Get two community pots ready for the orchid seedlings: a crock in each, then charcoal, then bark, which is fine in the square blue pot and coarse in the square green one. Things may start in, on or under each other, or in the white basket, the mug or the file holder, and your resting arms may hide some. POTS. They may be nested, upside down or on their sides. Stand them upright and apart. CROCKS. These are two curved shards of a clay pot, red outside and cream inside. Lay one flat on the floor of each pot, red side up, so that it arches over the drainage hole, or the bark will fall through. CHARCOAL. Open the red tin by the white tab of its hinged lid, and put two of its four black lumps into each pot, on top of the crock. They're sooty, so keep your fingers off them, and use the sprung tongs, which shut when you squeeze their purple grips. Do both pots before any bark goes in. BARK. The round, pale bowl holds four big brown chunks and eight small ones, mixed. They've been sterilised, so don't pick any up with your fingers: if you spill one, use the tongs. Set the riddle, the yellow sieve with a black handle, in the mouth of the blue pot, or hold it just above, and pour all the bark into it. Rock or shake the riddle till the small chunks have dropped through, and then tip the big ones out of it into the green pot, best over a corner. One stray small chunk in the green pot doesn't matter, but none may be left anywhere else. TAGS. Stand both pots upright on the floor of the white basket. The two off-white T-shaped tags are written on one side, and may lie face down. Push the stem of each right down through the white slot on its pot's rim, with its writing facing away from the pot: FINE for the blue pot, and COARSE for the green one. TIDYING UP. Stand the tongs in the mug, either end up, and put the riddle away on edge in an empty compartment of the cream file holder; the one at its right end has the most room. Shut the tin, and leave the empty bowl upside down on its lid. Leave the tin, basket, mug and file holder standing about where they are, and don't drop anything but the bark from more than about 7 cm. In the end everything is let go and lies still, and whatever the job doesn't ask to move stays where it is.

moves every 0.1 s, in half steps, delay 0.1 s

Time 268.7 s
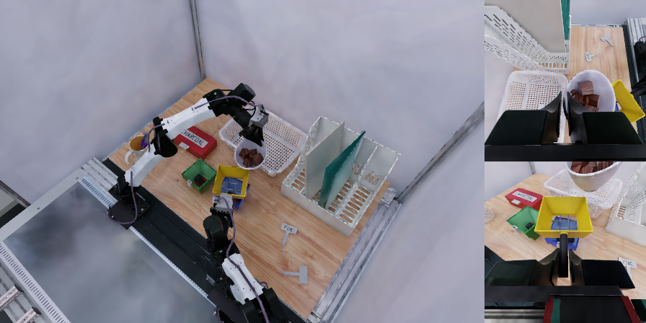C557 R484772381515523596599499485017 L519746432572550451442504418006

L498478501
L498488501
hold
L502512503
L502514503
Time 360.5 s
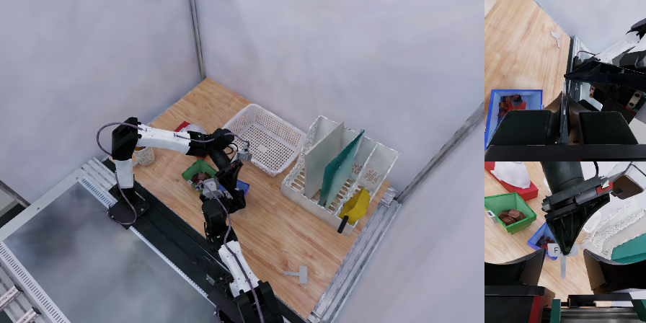C557 R488762388515526595588452500082 L492763387559537428465432436003

L506492501
L506490501
L506492501
R495492489 L504494499
R491484480
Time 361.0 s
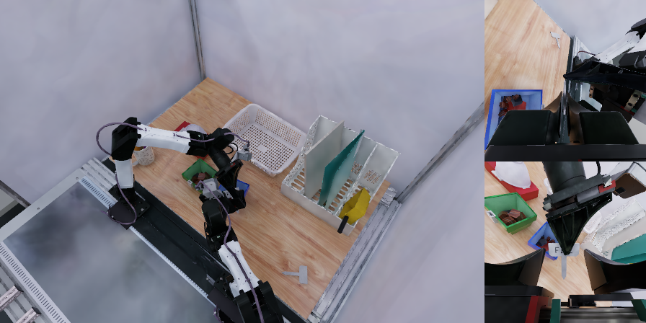C557 R487762388514526595588452500083 L492763387560537429464433435004

R488476467
R487470463
R487460453497506499500
R486452444498510501500
R501458444496522508500
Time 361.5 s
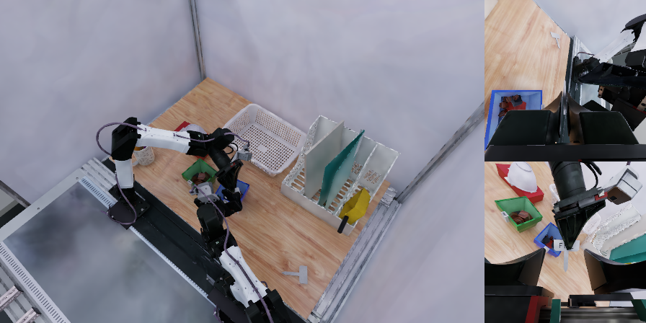C557 R483756382510525596587452503083 L493763387560537429464433435004

R520470450493536514500
R551486461487550521500
R570502467486556522500
R581514469484556523500
R588520469485556525500
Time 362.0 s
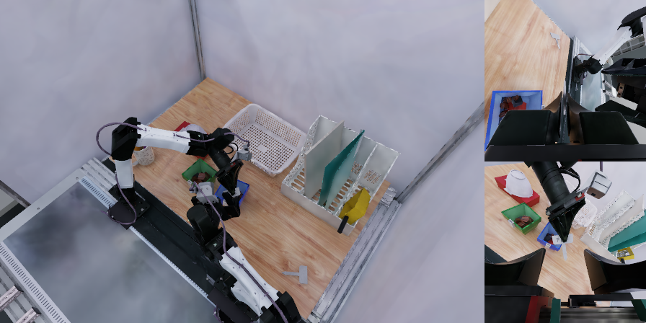C557 R484748375521529593592463490083 L493762387560536429463433435004

R594522468486556526500
R591522467489554527500
R590526465489552527500
R585526464489548529500
R580526460490546531500
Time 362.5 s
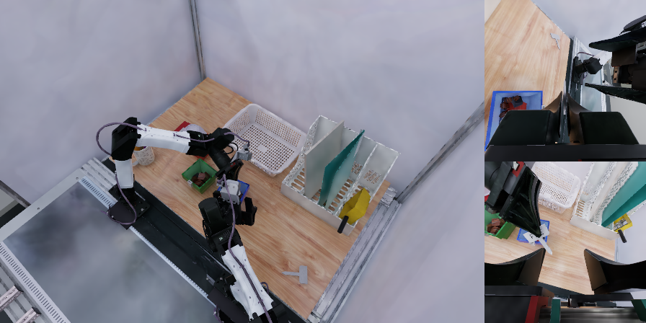C557 R501752371545540580589476462083 L493762387560536429463433435004

R575524461491544533500
R570526457493542532500
R569530456491540533500
R567530452493540532500 L495492503508498504497
R564530452493540532500 L491484504517496508497
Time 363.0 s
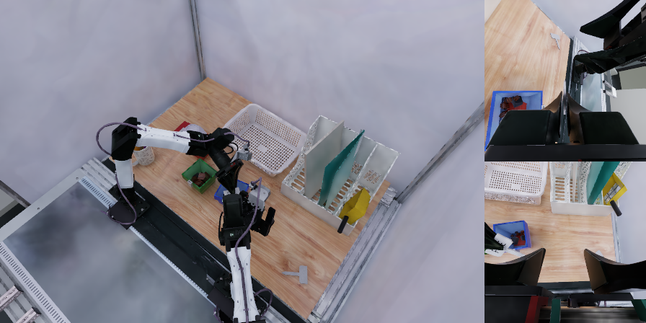C557 R518757364559552562576489436083 L493762387560536429463433435004

R557530452494538533500 L486480505529496511497
R555530453494536533500 L479484505537496516497
R553534450494536533500 L472498505542496522497
R551538451493536532500 L468514510545496527497
R549540447491536533500 L463528513550498531497
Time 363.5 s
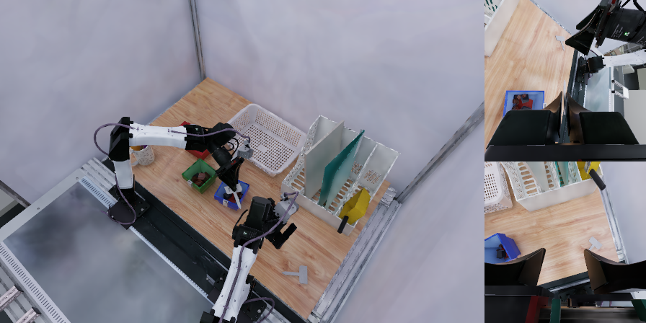C557 R533762353564565542556499417083 L494754387561548437464446424004

R548542446491536533500 L462534516553500532497
R546542442492536534500 L464546518555504535498
R544542441494534533500 L465560519555506538497
R526526460496520522500 L470572520540504538497
R524528460496520522500 L467578522541504540497
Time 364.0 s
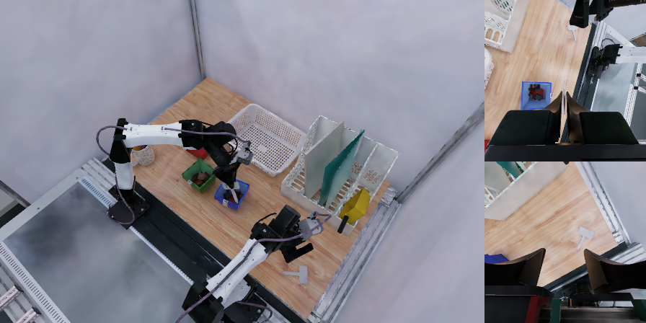C557 R545771341559578521529504404083 L492749387557567453465469412004

R526530456496524522500 L465572524543506538497
R522524461496520519500 L472558519536506531497
R525530452495526521500 L471556515537510530497
R525536454494526523500 L469560519541512532497
R519526463495522518500 L474556518535508530497
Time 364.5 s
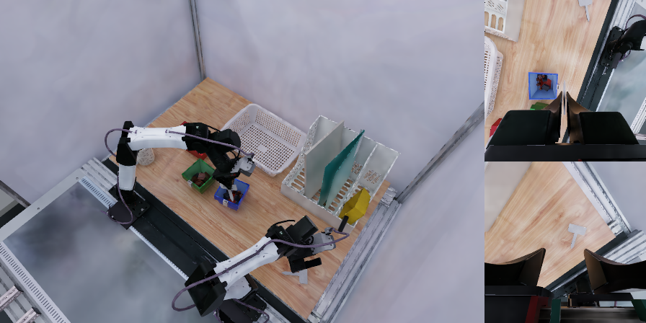C557 R550778333550586510513504401083 L490753388548581466463484408004

R519530463495526518500 L471562517537510530497
R514530471497522517500 L466564521536510531497
R514532471497526517500 L471558522536510529497
R514534478499522513500 L476552519527508525497
R510528490501514504500 L478546517519504524497
